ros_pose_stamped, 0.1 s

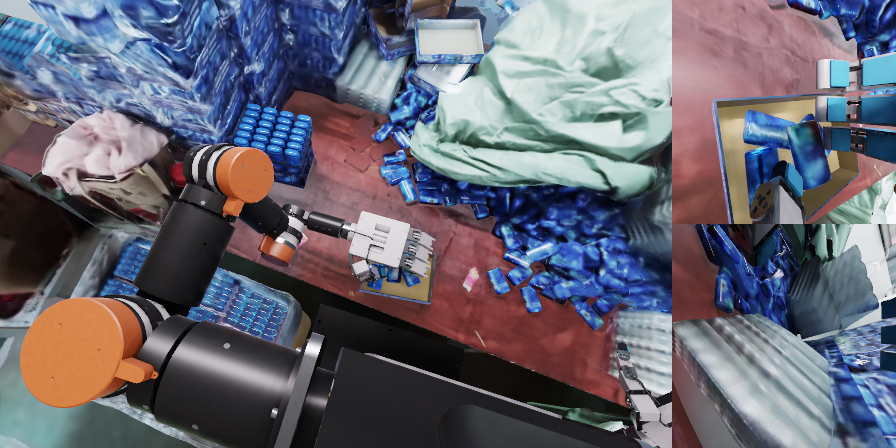R 279 -477 146, 79 1 -61, -32 86 -40, 141, tips -101 -34 149, -164 -200 127, -134 -219 125, -105 -237 123. L 309 76 44, 11 -20 -97, 47 -85 23, 24, tips -100 64 137, -98 113 134, -62 113 122, -34 123 112. Camera 85 158 939, 31 10 -95, 30 -95 0
right_pose: {position: {x: 0.2790, y: -0.4765, z: 0.1456}, orientation: {x: -0.241, y: 0.864, z: -0.113, w: 0.428}}
right_gripper: {position: 0.1415}
right_thumb: {thumb_x: -0.1013, thumb_y: -0.0336, thumb_z: 0.1495}
right_index: {index_x: -0.1638, index_y: -0.2002, index_z: 0.1269}
right_middle: {middle_x: -0.1345, middle_y: -0.2185, middle_z: 0.1248}
right_ring: {ring_x: -0.1054, ring_y: -0.2369, ring_z: 0.1228}
left_pose: {position: {x: 0.3086, y: 0.0757, z: 0.0436}, orientation: {x: 0.961, y: 0.250, z: 0.031, w: 0.110}}
left_gripper: {position: 0.0241}
left_thumb: {thumb_x: -0.1003, thumb_y: 0.0640, thumb_z: 0.1366}
left_index: {index_x: -0.0977, index_y: 0.1129, index_z: 0.1340}
left_middle: {middle_x: -0.0625, middle_y: 0.1132, middle_z: 0.1219}
left_ring: {ring_x: -0.0342, ring_y: 0.1234, ring_z: 0.1121}

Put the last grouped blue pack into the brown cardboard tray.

right_thumb: {thumb_x: -0.1016, thumb_y: -0.0336, thumb_z: 0.1495}
right_middle: {middle_x: -0.1345, middle_y: -0.2186, middle_z: 0.1247}
left_pose: {position: {x: 0.3080, y: 0.0757, z: 0.0375}, orientation: {x: 0.962, y: 0.249, z: 0.030, w: 0.109}}
left_gripper: {position: 0.0224}
left_thumb: {thumb_x: -0.1009, thumb_y: 0.0646, thumb_z: 0.1362}
left_middle: {middle_x: -0.0621, middle_y: 0.1126, middle_z: 0.1214}
left_ring: {ring_x: -0.0341, ring_y: 0.1232, ring_z: 0.1119}
